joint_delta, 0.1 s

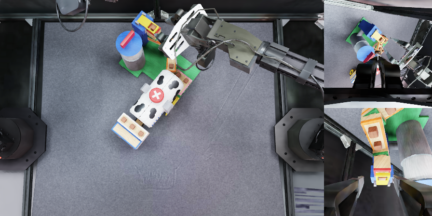R joints -33 10 5 -4 32 -172, 310 -11 175, 39 52 -76, -79 61 1, 45. L joints 53 19 -34 -27 93 133, 332 105 292, -13 -48 -87, 15 -88 46, 0. Camera 2 -9 844, 12 0 -99, 0 -100 0

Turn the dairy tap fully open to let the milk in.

R505482511507513495501 L499490496489498502500
